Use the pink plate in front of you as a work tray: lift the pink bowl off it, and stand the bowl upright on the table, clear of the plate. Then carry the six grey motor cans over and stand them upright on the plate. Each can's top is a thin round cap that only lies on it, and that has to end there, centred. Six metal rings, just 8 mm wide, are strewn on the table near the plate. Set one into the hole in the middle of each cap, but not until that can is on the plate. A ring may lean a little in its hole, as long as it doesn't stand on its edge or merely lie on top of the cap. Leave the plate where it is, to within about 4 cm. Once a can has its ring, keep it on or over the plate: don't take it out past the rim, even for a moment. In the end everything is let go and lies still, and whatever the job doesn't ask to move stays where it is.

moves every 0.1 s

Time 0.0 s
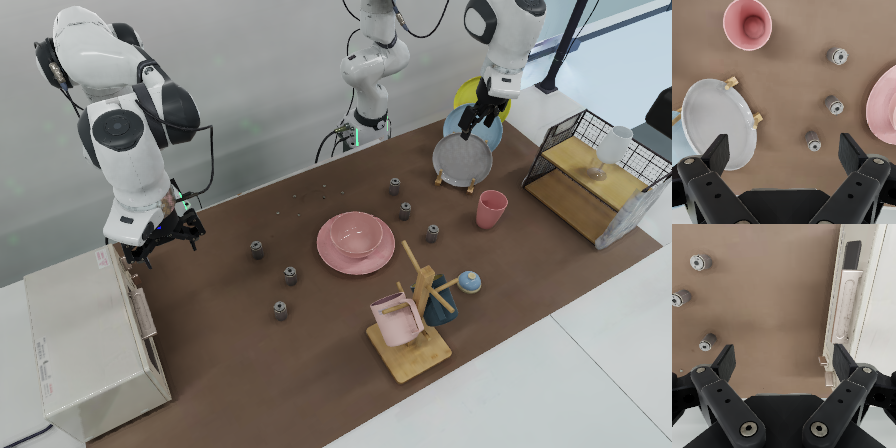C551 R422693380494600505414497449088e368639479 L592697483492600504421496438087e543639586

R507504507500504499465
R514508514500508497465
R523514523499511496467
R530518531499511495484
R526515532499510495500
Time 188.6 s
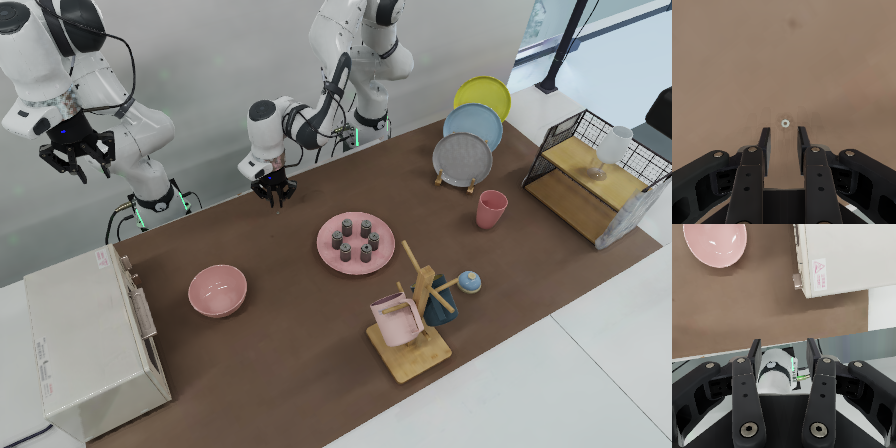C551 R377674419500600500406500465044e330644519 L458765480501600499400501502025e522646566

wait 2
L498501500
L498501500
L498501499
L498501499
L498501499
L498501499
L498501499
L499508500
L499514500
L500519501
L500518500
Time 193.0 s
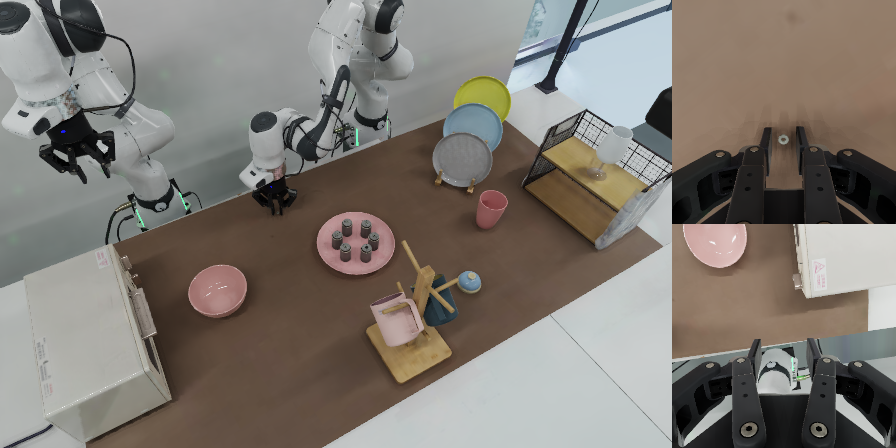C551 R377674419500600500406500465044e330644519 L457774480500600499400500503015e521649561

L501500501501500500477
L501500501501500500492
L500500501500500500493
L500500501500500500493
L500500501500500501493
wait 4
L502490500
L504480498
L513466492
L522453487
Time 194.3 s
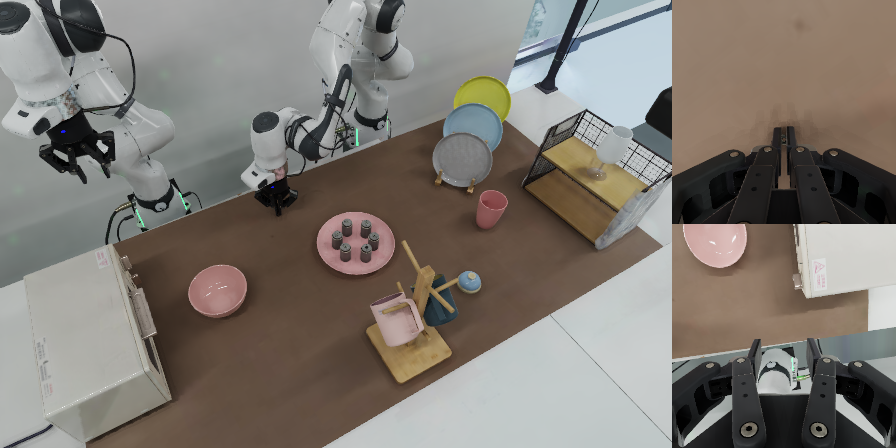C551 R377674419500600500406500465044e330644519 L459771478500600500400500502007e522648562

L535446480
L545443476
L546452476
L544462478
L539471479
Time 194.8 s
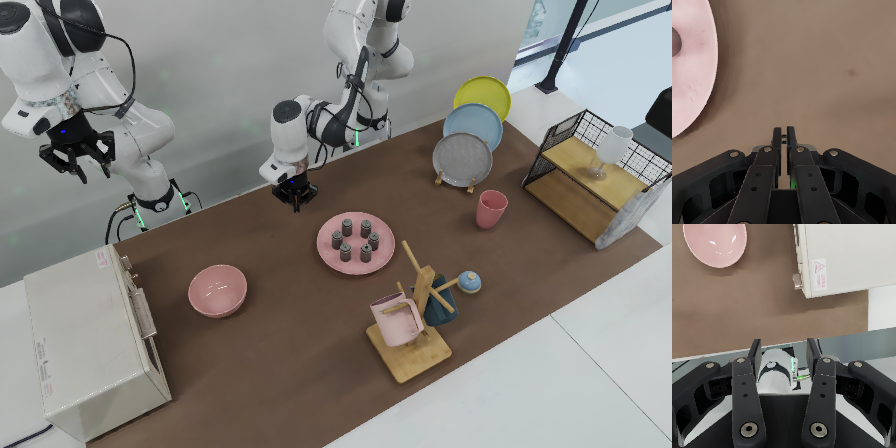C551 R377674419500600500406500465044e330644519 L476756468500600499400500502007e527645567

L525480488
L524485487
L527487485
L533488480
L526489484
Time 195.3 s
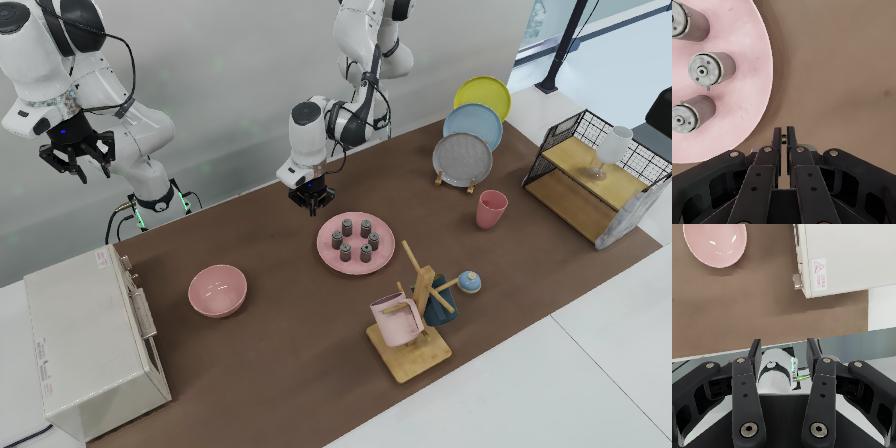C551 R377674419500600500406500465044e330644519 L488752461501600499400501502007e529645566

L526492482
L526494480
L530496476
L523497480
L525498478
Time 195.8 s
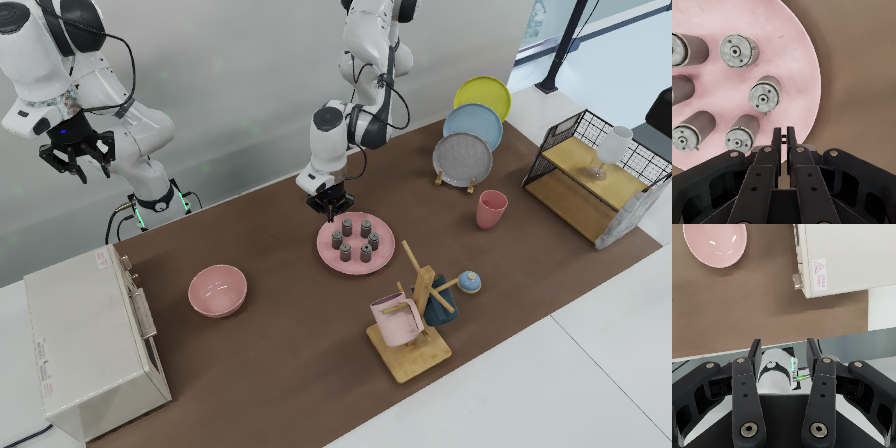C551 R377674419500600500406500465044e330644519 L500752454501600499400501501007e532646564

L526499477
L531498473
L524498478
L526499477
L525500477
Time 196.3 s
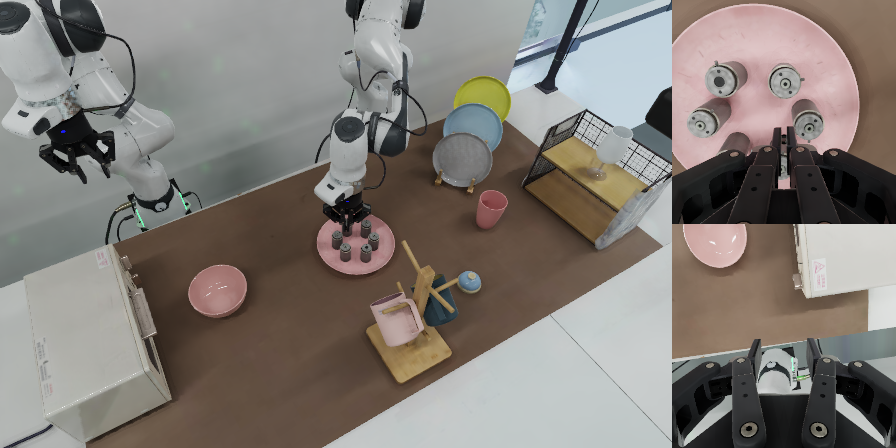C551 R377674419500600500406500465044e330644519 L511753447499600499400500501007e535649560

L526499477
L520498481
L518499483
L515498485
L514498486
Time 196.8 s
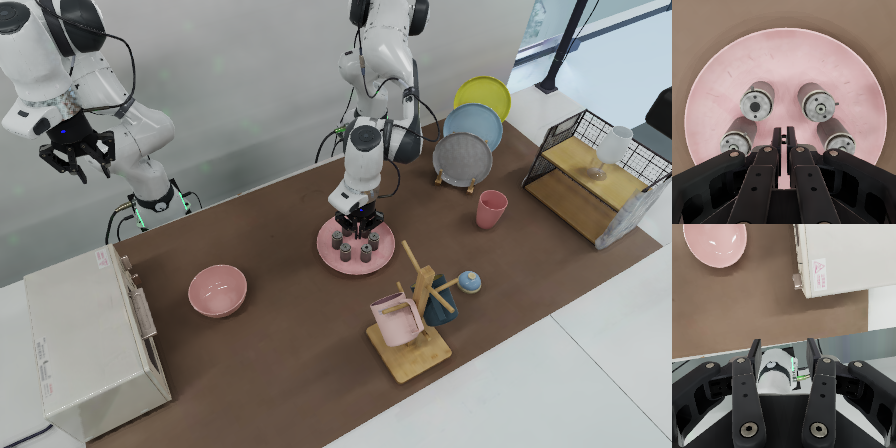C551 R377674419500600500406500465044e330644519 L518754442498600500400498501007e537651556

L514497487
L513497489
L509497491
L508496492
L509496491500502498493
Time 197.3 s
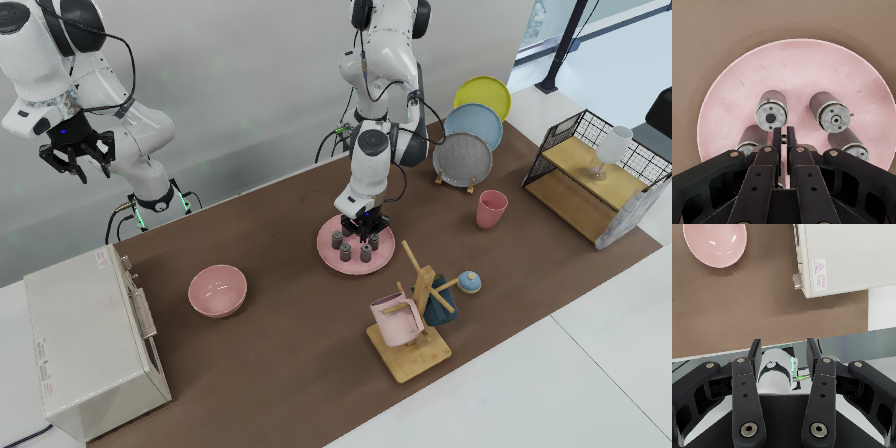C551 R377674419500600500406500465044e330644519 L522755440498600500400498501007e539653554

L510496491500502498493
L511497490500502498493
L509497492
L506496493
L504496495
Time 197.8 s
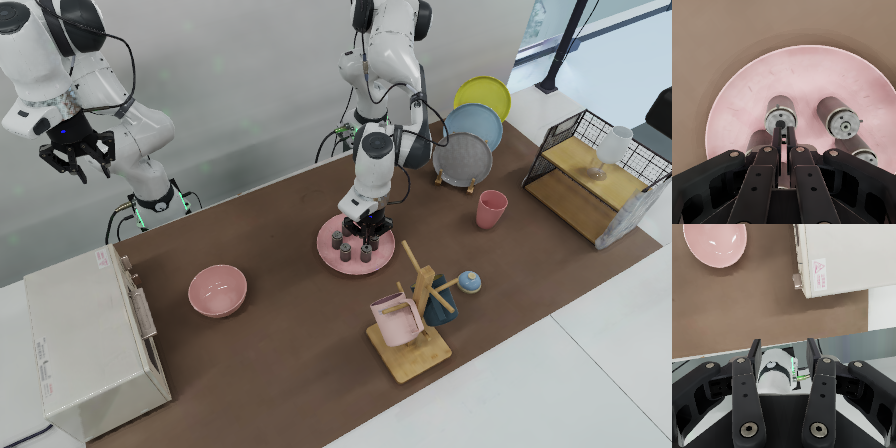C551 R377674419499600500406500465044e330644519 L524755438498600500400498501007e539654553

L504495496500502498493
L503495496500502498493
L503495496500502498493
L502496496
L501497497
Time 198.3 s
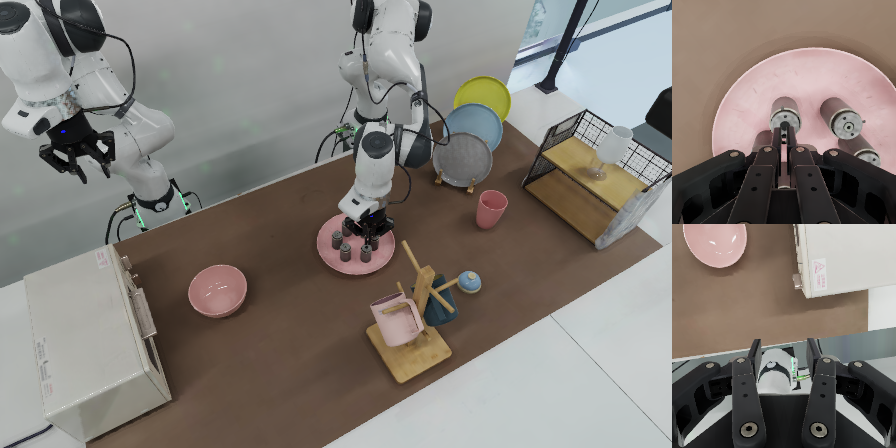C551 R377674419499600500406500465044e330644519 L525754438499600500400499502007e539654552

hold
hold
hold
hold
hold
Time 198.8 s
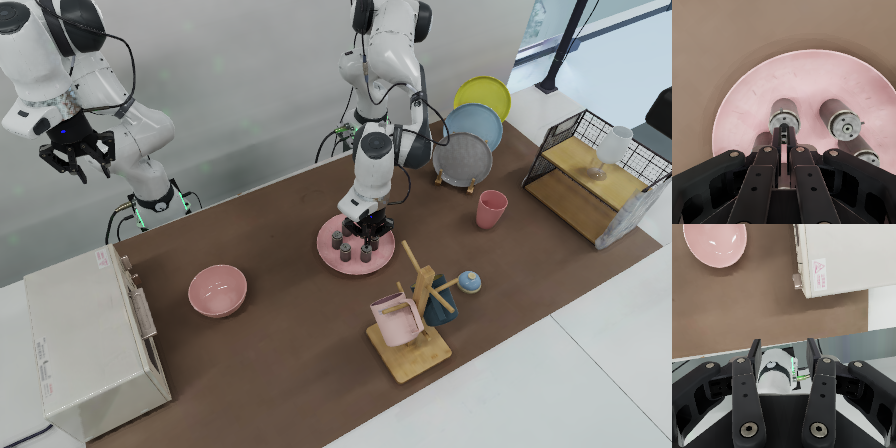C551 R377674419499600500406500465044e330644519 L525754437500600500400500503007e539654552

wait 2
L501503500
L501506501
L500509500
L500511500
L499511500
L499509499
L499508499
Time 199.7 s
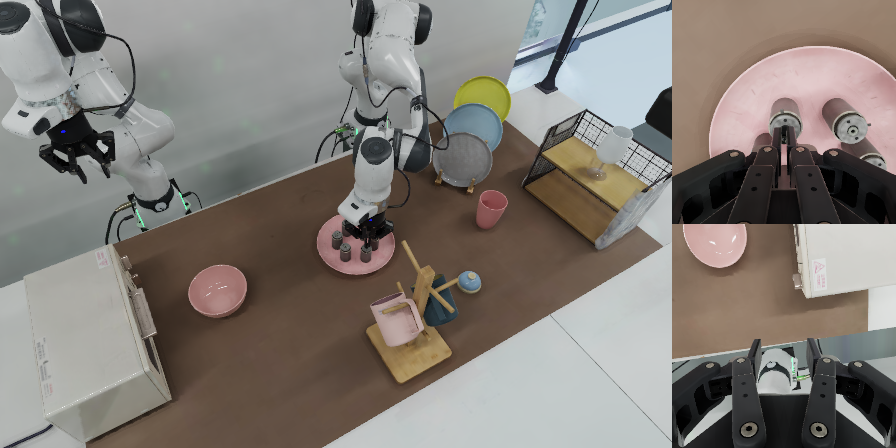C551 R377674419499600500406500465044e330644519 L525757438500600502400500503007e539655551

L499505498
L499504498
L500503498
L500502498
L500502498
L499502498
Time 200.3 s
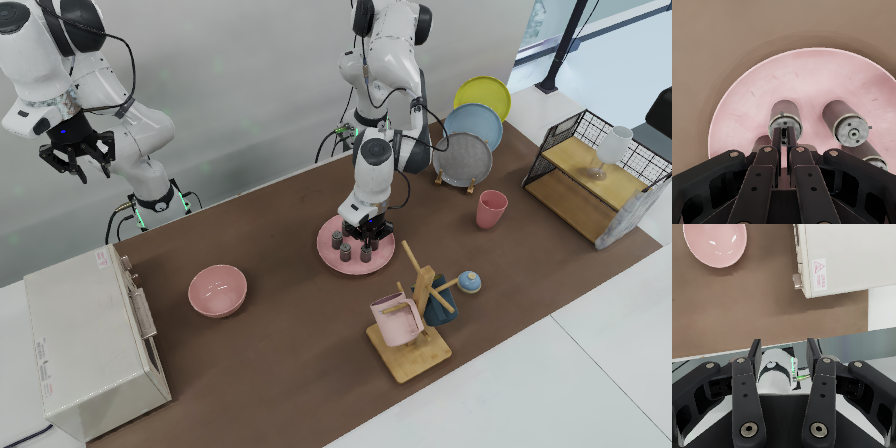C551 R377674419499600500406500465044e330644519 L525757437500600502400500503007e539655550

L499502500
L500502501
L500502502
L501500502
L500499502
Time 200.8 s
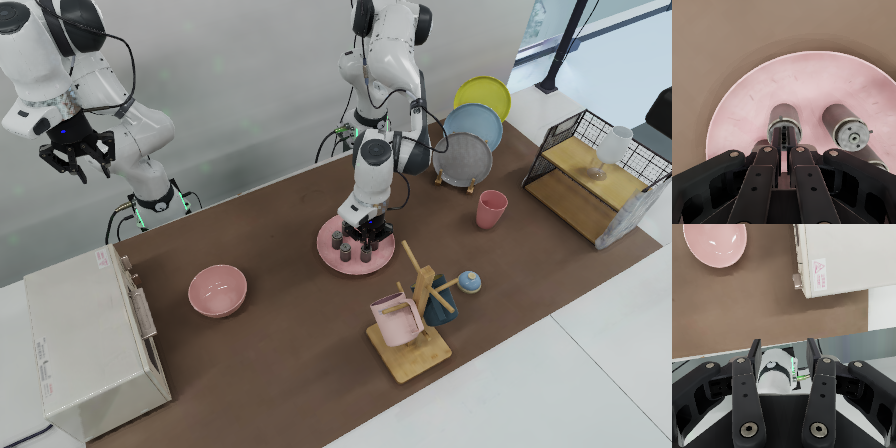C551 R377674419499600500406500465044e330644519 L524758437499600500400499503007e539655550

L500498502
L500498502
L500498502500499499514
L500498502500500499506
L500498502500500500506
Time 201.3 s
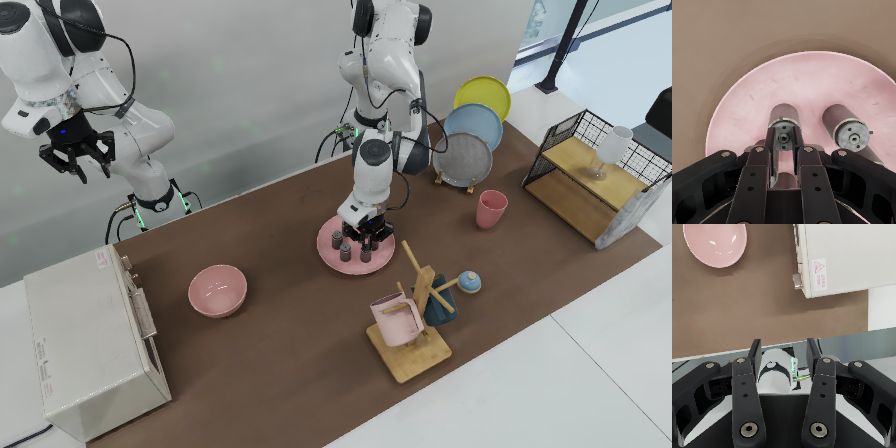C551 R377674419499600500406500465044e330644519 L524758437500600500400500503015e539655550

L500498502
L501498502
L501498502
L501499501
hold
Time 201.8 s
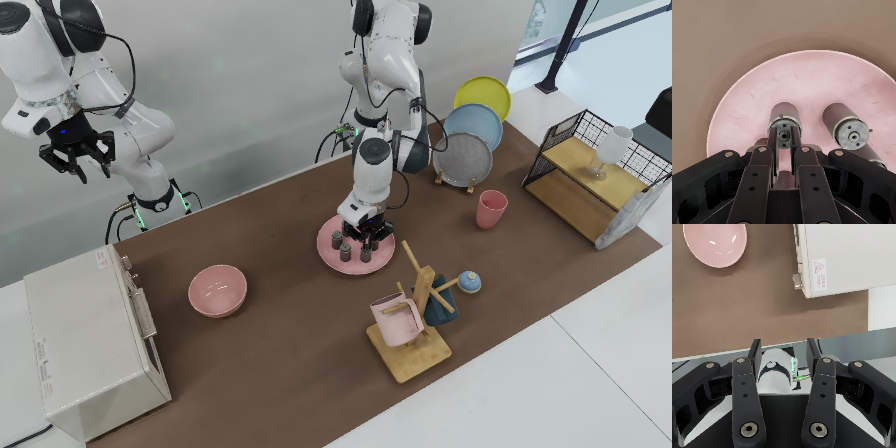C551 R377674419499600500406500465044e330644519 L524758437500600500400500503013e539655551

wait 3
L499497500
L499493500
L499492500
L499492501
L499495501
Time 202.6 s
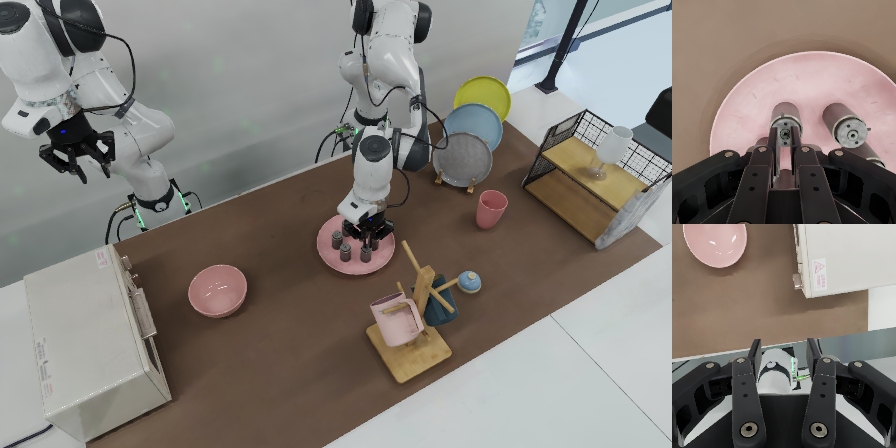C551 R377674419499600500406500465044e330644519 L525756437501600499400501503013e539655551

L499498502
L499501502501500501486
L499502502501500501486
L499504502501500501488
L499505501
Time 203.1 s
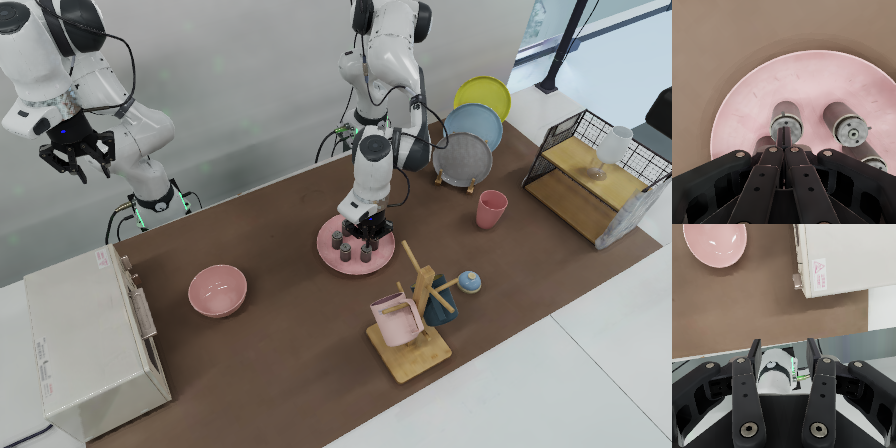C551 R377674419499600500406500465044e330644519 L525757437501600500400501503000e539654552

L499506501
L499507500
L498506499
L498505498
L498503497
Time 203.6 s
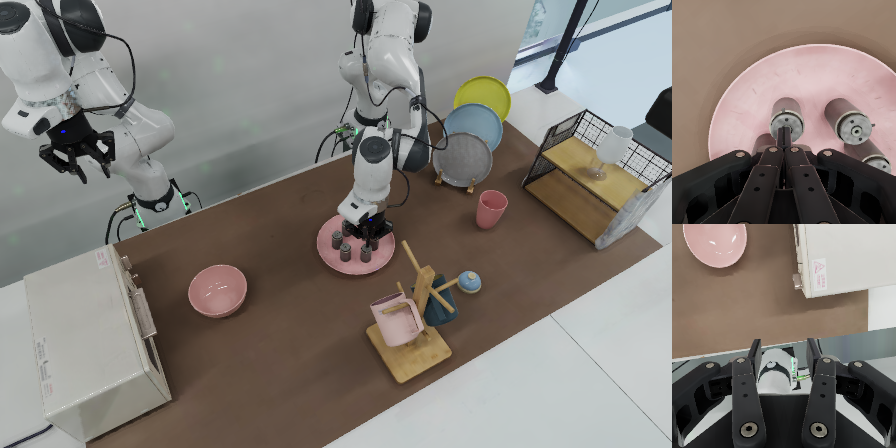C551 R377674419499600500406500465044e330644519 L525758438501600501400501503000e539654552

L498503496
L498503496
L498503496
L498503497
L499503497
L499502498
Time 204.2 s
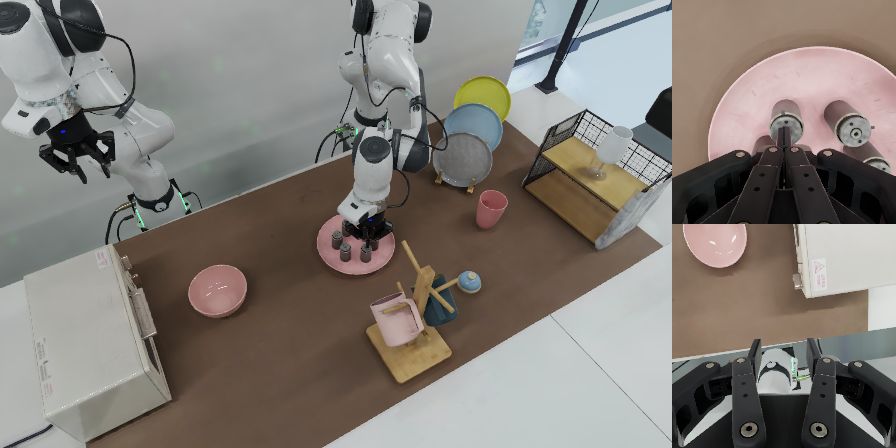C551 R377674419499600500406500465044e330644519 L525758438500600500400500503000e539654551

L499502498
L499501498
L499500498
L499500498
L499500498
L499500498
L499500498
L499500498
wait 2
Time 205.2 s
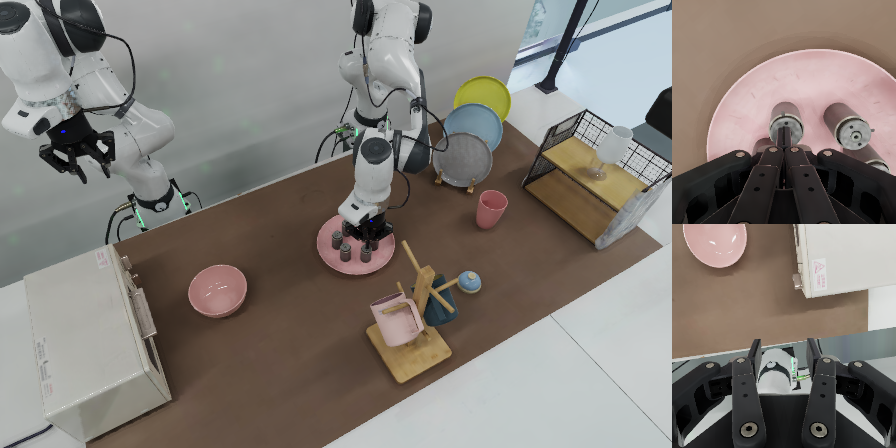C551 R377674419499600500406500465044e330644519 L525758437500600500400500502000e539655551

hold
L499491501
L499481501
L499465503
L500451505
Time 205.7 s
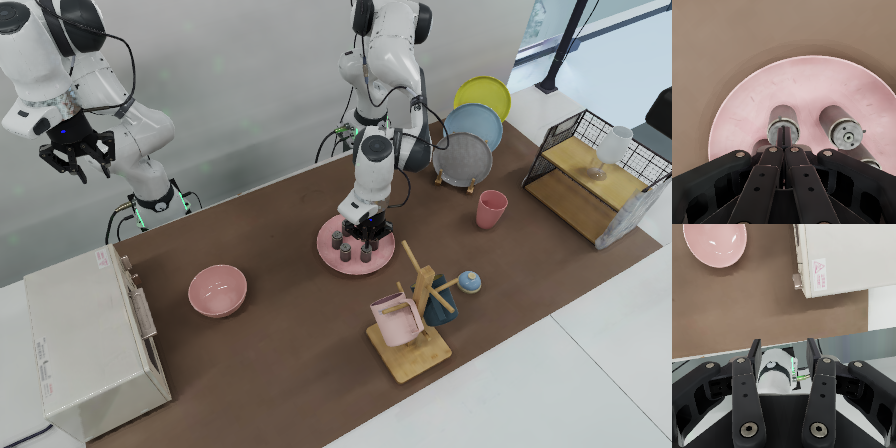C551 R377674419499600500406500465044e330644519 L524754436499600499400499503000e539654552

L499446524
L498445543
L498457557
L499469566
L501481569501500497500
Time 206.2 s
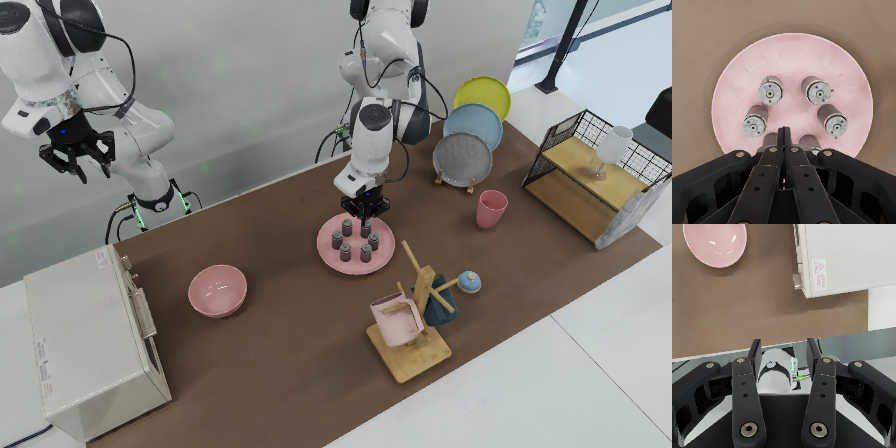C551 R377674419499600500406500465044e330644519 L521739445497600500400497503000e537648562

L502487570501499497540
L503490566500499497540
L503490560499499497540
L505493546498499497540
L505494540498499497540
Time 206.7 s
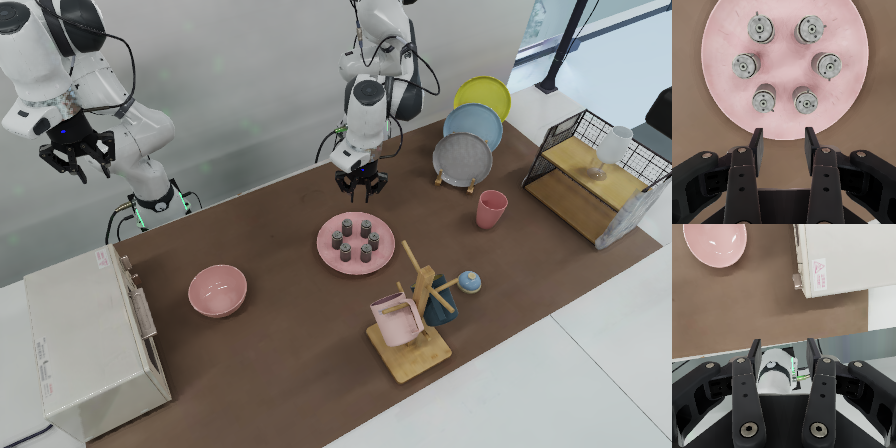C551 R377674419499600500406500465044e330644519 L519736461498600501400498503043e533641576

L505495536498499498540
L505496534499499498539
L505495531499499498527
L505495528498499498515
L505495526
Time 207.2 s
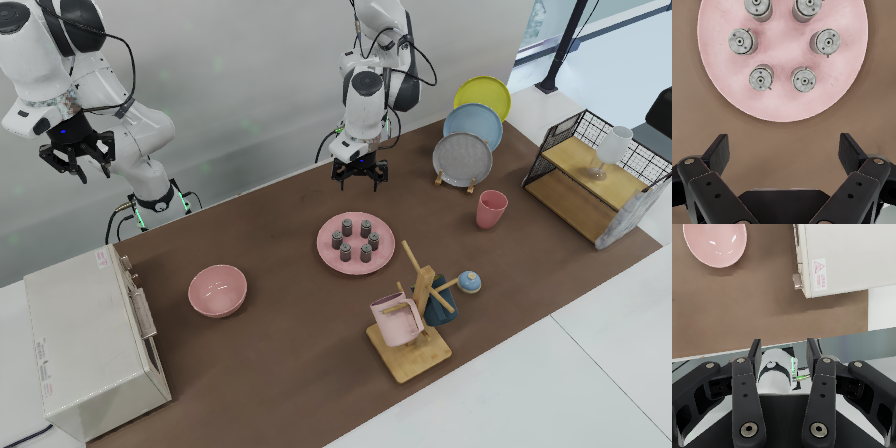C551 R377674419499600500406500465044e330644519 L518735468498600502400498503087e532639583

L505496525
L505496524
L505496524
L505497523
L505497520
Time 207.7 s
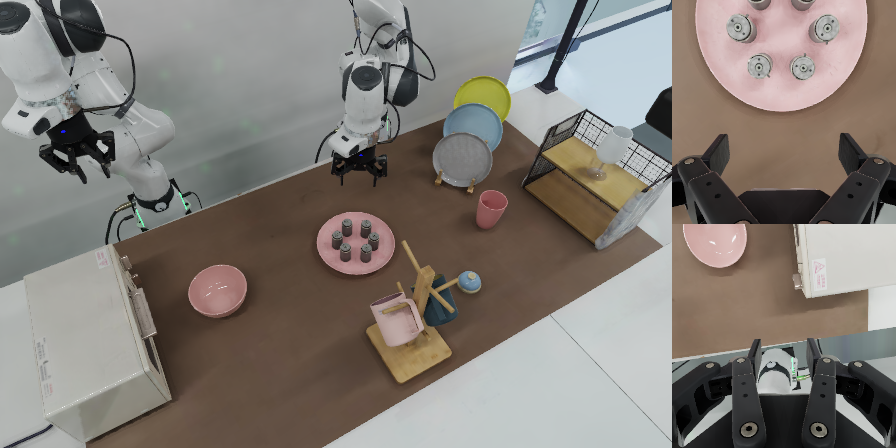C551 R377674419499600500406500465044e330644519 L518734472498600501400498503087e531639587

L505498517
L505498515
L505498514
L504498513
L504498513
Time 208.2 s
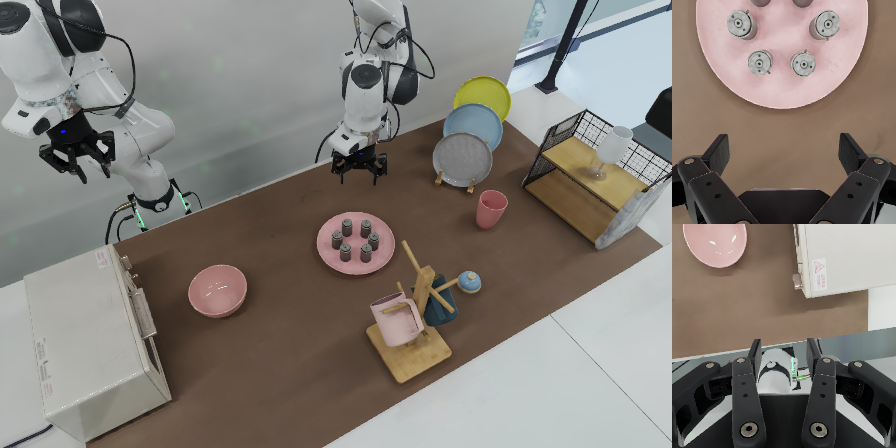C551 R377674419499600500406500465044e330644519 L518734473499600501400499503087e530638589

L504498513
L504498510
L503498507
L502499503
hold
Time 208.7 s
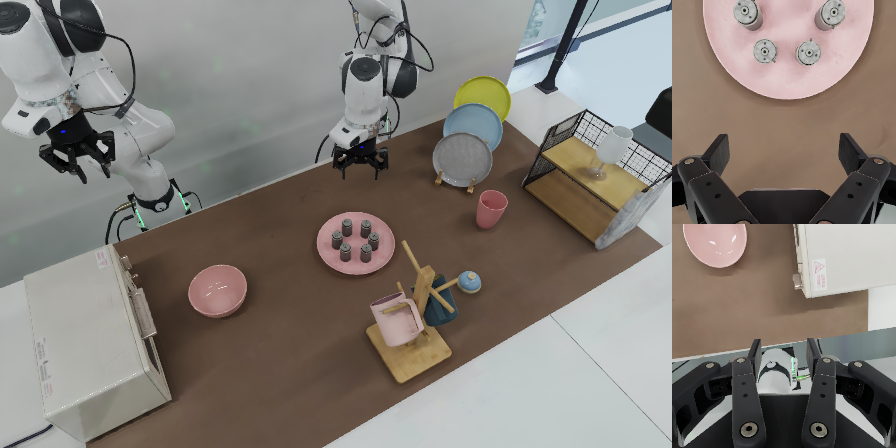C551 R377674419499600500406500465044e330644519 L519733477500600499400500502087e529638593

L499502497
L499502496
L499502496
L499502496
L498502496
L498502496
L498502496
L499501497
L499500497
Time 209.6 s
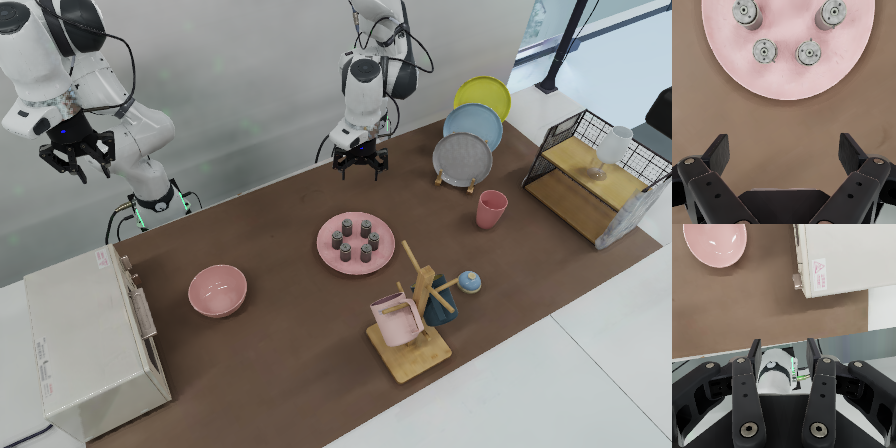C551 R377674419499600500406500465044e330644519 L519734476500600500400500502087e529638593

L499499497
L500498498
hold
hold
hold
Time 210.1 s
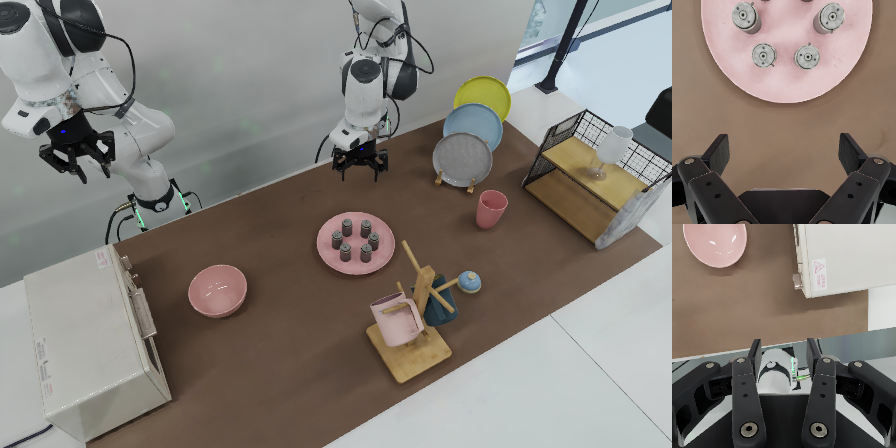C551 R377674419499600500406500465044e330644519 L519734475500600499400500503087e529638592

L501500502
L501500502
L501500502
L501500502
L501500502
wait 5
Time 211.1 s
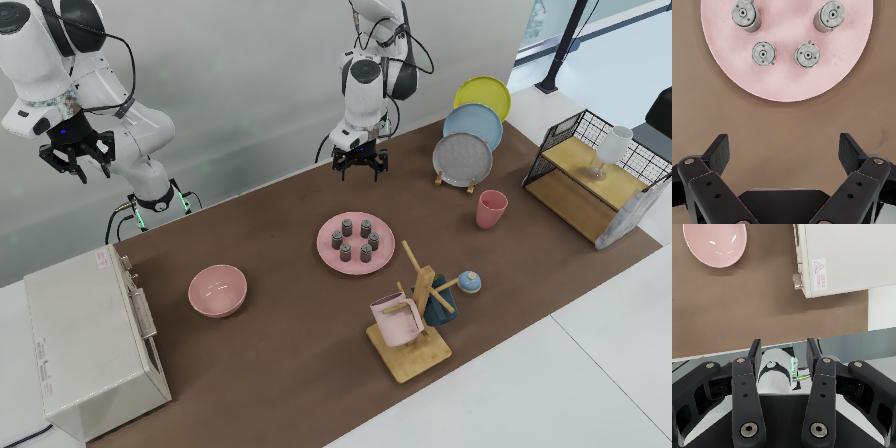C551 R377674419499600500406500465044e330644519 L519734476500600500400500503087e529638592

hold
hold
hold
hold
hold
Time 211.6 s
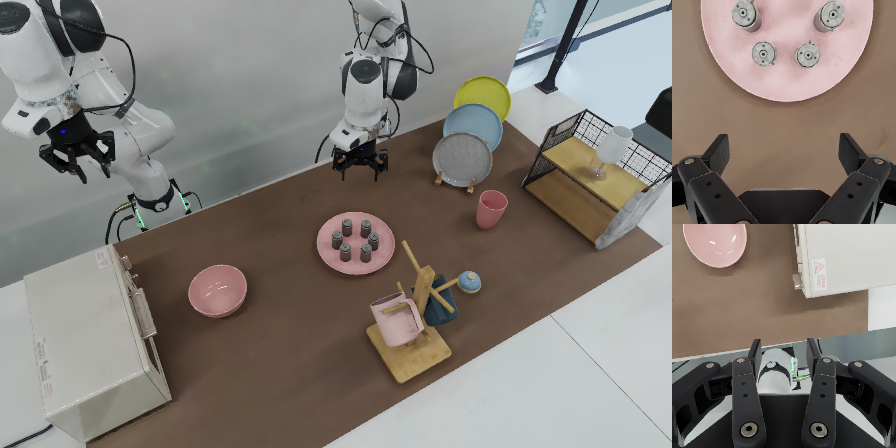C551 R377674419499600500406500465044e330644519 L519734476500600500400500503087e529638592

hold
hold
hold
hold
hold
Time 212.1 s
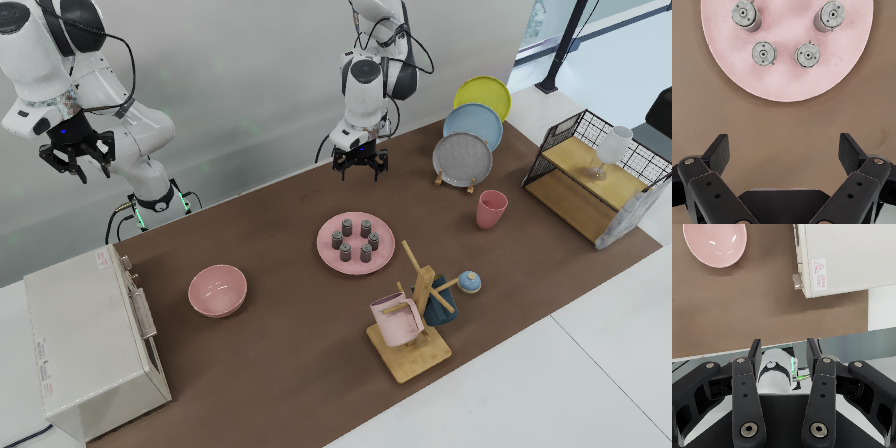C551 R377674419499600500406500465044e330644519 L519734476500600500400500503087e529638592

done
